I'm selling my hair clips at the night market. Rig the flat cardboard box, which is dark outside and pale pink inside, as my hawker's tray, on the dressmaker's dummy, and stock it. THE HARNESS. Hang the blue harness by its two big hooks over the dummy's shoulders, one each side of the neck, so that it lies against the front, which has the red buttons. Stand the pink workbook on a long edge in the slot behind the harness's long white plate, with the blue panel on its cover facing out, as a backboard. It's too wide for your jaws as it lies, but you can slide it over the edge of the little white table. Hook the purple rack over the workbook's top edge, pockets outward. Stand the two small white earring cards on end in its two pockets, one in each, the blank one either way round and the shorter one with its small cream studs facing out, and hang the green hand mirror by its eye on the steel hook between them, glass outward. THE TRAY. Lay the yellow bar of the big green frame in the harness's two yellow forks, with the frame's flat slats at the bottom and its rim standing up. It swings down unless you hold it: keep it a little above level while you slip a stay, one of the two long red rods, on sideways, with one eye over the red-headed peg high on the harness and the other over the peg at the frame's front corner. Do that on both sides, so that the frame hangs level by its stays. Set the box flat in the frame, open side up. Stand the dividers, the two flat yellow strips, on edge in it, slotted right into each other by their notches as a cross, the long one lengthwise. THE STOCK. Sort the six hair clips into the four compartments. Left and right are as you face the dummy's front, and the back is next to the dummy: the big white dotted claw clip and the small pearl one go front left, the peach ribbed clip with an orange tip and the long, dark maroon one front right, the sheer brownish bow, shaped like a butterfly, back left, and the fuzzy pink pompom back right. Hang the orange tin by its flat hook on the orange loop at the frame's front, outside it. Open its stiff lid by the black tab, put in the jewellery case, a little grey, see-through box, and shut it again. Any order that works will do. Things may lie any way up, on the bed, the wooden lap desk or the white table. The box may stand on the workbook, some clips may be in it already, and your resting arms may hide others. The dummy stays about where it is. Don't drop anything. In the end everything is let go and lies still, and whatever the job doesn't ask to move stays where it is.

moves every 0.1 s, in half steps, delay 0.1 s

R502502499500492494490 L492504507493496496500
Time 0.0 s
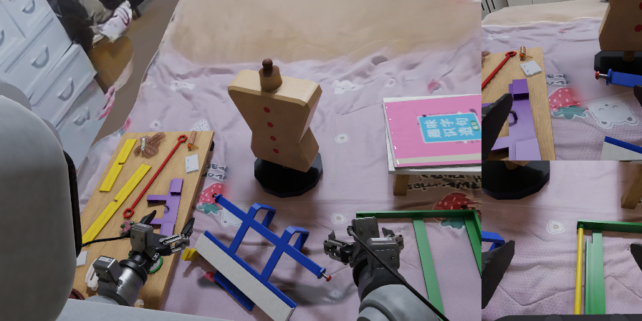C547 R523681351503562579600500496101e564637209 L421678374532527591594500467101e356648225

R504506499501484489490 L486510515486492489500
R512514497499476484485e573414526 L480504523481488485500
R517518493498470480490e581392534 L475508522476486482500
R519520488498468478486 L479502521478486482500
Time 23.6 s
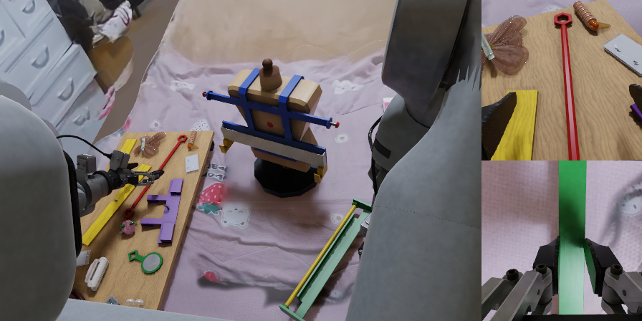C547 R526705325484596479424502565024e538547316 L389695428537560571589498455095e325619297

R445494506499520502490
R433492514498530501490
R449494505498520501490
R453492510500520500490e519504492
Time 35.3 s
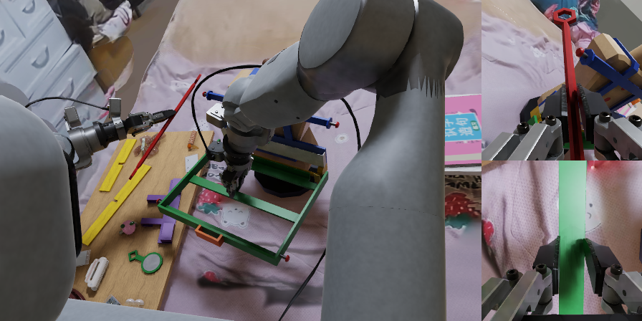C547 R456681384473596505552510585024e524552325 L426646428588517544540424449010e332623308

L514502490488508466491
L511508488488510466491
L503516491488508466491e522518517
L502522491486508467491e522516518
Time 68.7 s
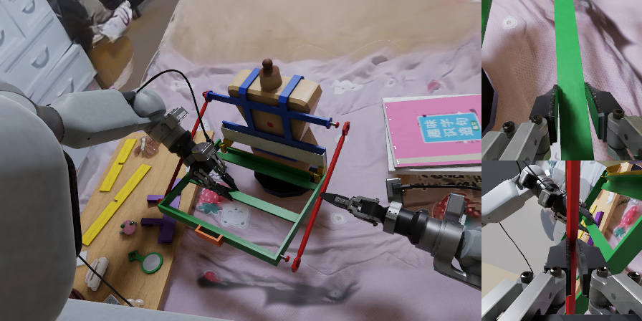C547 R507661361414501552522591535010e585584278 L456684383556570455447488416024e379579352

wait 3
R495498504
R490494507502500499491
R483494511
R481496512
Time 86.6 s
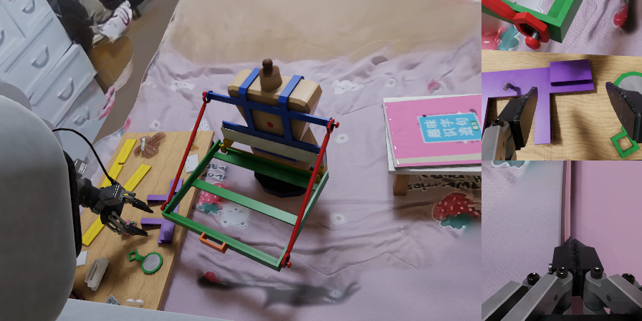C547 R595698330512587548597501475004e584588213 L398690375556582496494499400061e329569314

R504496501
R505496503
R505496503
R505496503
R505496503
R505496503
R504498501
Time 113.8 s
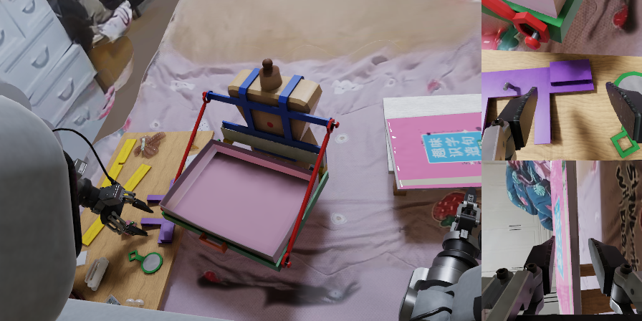C547 R584681364548516586492599486034e583589285 L398690375556582496494499400061e329569314

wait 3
R514502521502502499500
R526504540
R528502546
R524500539e499508498
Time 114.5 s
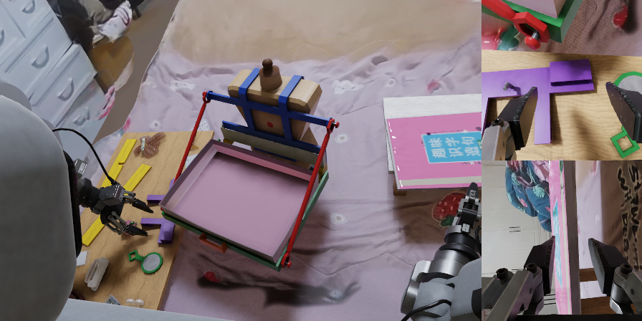C547 R588682368548516586492599486034e582590286 L398690375556582496494499400061e329569314

R520498538e501508498
R522502533
R513502521502500499466
R502500508502500499466
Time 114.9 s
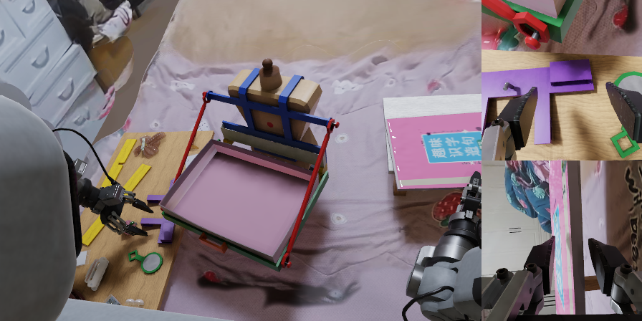C547 R592682375549515586493599487023e582591287 L398690375556582496494499400061e329569314

R498500501500500500478
R500504500498500501489
R500504500498500501489
R498504499498500501489
R498482499
R499460498
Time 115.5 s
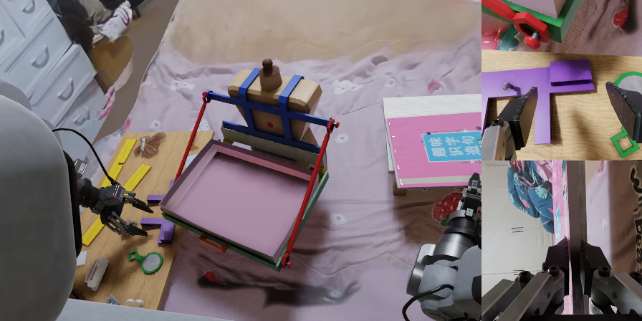C547 R592681376549514586493599487012e582590286 L398690375556582496494499400061e329569314

R498442499
R498438499501500502491
R498442499501500502493e516464456
R497438503502500501493e515468458
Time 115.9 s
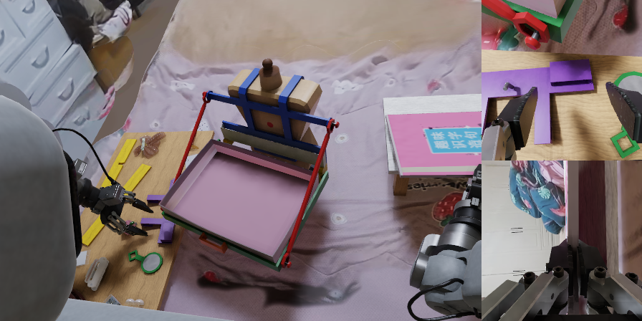C547 R592670375549516586493599486008e584582280 L398690375556582496494499400061e329569314

R497460505502500501493
R495478506
R499492502
R497492503
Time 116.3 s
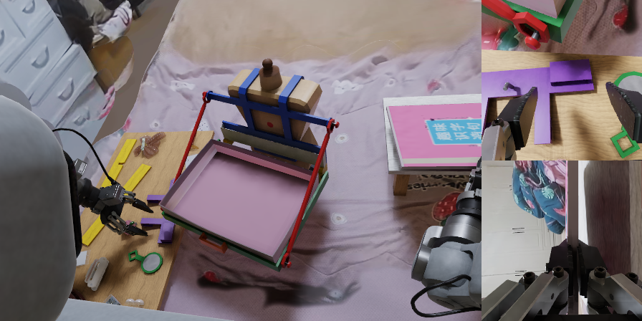C547 R592666375549516586492599486008e586579276 L398690375556582496494499400061e329569314

R497492503
R497492505
R497492505
R497492505
R499492504
R499492504
R499492502
R499492502
R499492502
R489470512505504509493
R480450518507510517493
R464426525512512526493
R455416526512514534493
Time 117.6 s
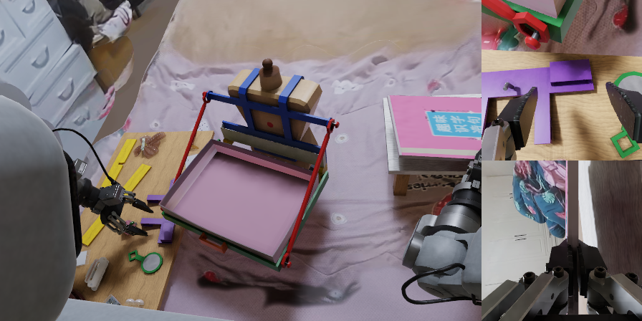C547 R590660377552518584483598489008e586577274 L398690375556582496494499400061e329569314

R450410521511514536493e499460484
R446408516513514536493e495454489
R444410508512512534493
R445412504510512535493
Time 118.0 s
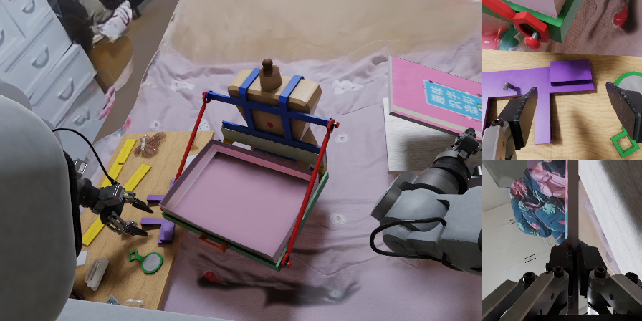C547 R582645379556527578458591499008e586570270 L398690375556582496494499400061e329569314

R451414496511514536493
R450412494512514534493e489448484
R453414489512514534493e484436488
R454412486512514532493
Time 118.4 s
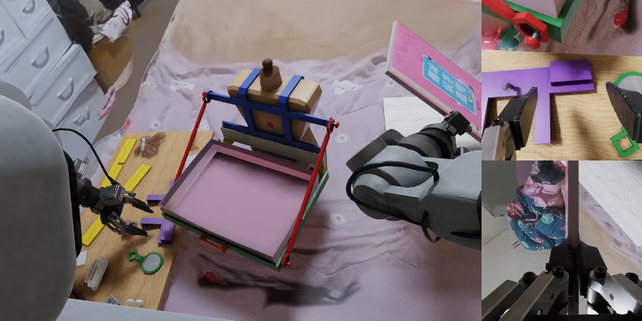C547 R571629376556540572433574511008e585562266 L398690375556582496494499400061e329569314

R456416484512516532493
R451416483512516532493e478438483
R449416482512516532493e472424483
R452414479513516530493
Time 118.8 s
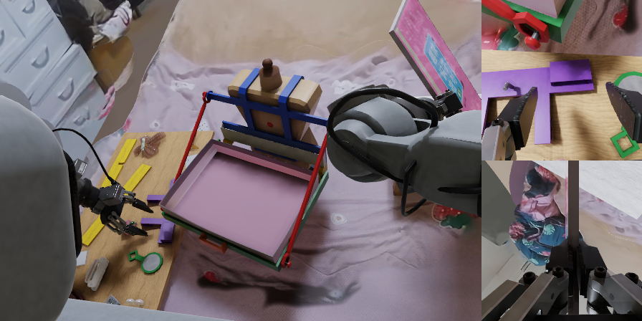C547 R563617371555550567421556523008e582553263 L398690375556582496494499400061e329569314

R447424476511516530493
R439428476512516532493e463428480
R438438481509516529493e452418479
R447442482507514525493
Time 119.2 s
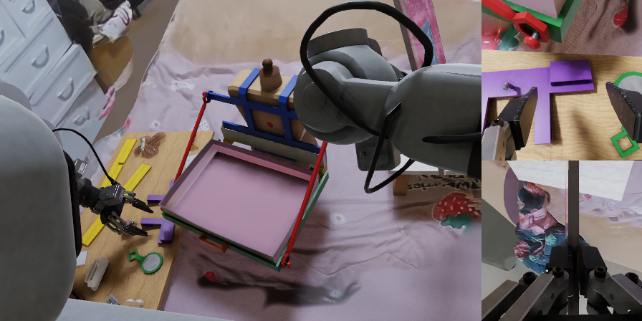C547 R551605365550559563413535536008e577541259 L398690375556582496494499400061e329569314

R457458488506510521493
R450464488504510522493e460446478
R440470482503512524493e447432476
R450464488504512520493
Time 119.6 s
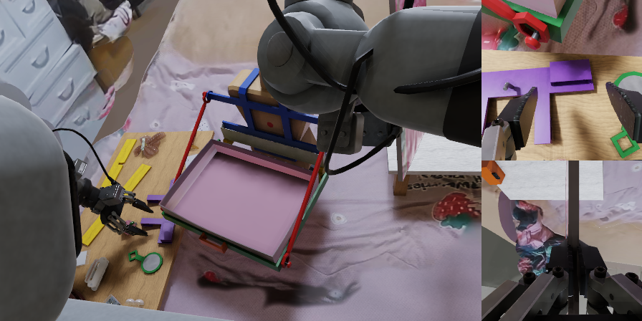C547 R538598360543568560412516545008e569530256 L398690375556582496494499400061e329569314

R448476486502510520493
R437480485501510525493e455456482
R438480489500508523493e446450474
R445478491500512521493
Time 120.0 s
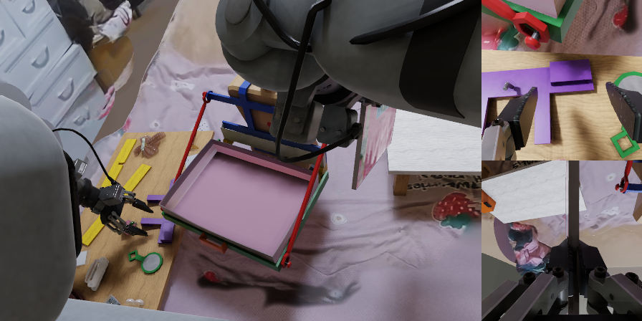C547 R527596356536575556414504550008e562523253 L398690375556582496494499400061e329569314

R438486489497512524493
R439488493498510521493e462470490
R438492495499510523493e455468490
R436490496497512524493
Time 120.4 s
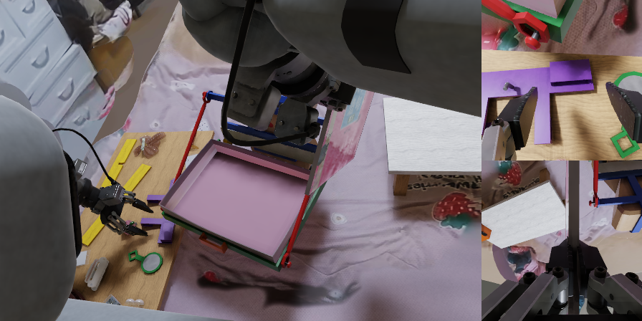C547 R514595353527582551419491557008e555517252 L398690375556582496494499400061e329569314

R446490499496512522493
R440494503497512524493
R432498501495514526493e469482509
R445496504496510520493e468480503
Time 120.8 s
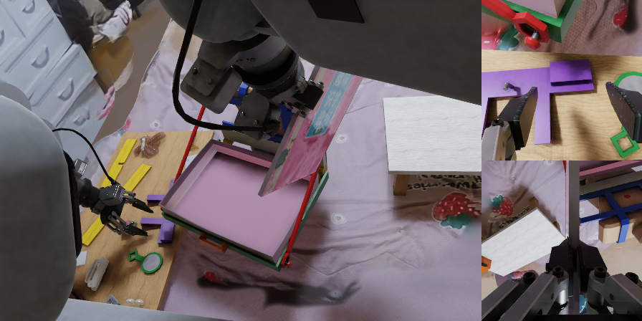C547 R499595351515589544428479566008e549513254 L398690375556582496494499400061e329569314

R450492508496512520493
R436494511493518527493
R449496511496512520493
R449496517496512522493
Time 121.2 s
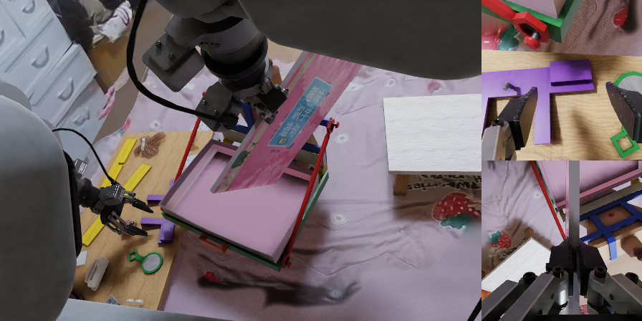C547 R489594352506592539438472574008e545511258 L398690375556582496494499400061e329569314

R435498521492520529493e480494531
R458498519495512518493e480494518
R466498527496514516493
R451500531493522525493
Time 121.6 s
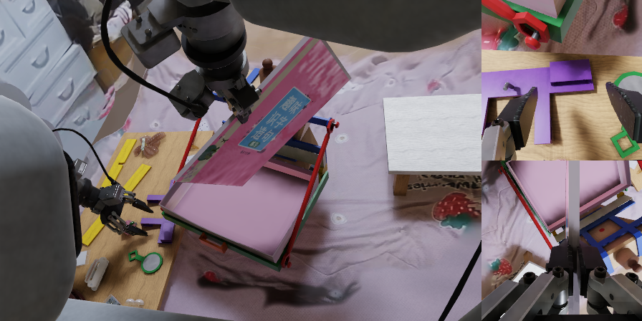C547 R479594354495594534452468581008e542511264 L398690375556582496494499400061e329569314

R444502542492526529493
R450500548491528528493
R458504554491528526493
R462504561493530525493
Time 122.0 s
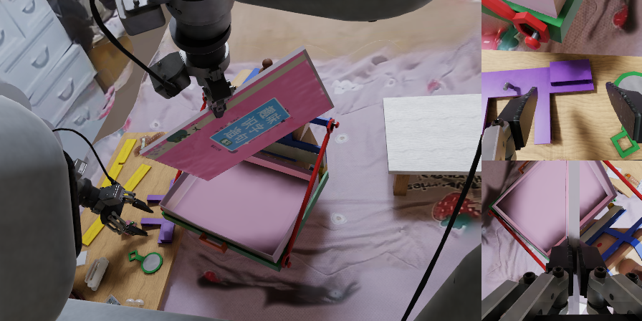C547 R468595362483594530476467591008e540512273 L398690375556582496494499400061e329569314

R472510567492532523493
R479512569492532523493
R489518574492532521493
R497522576491532519493e475510543
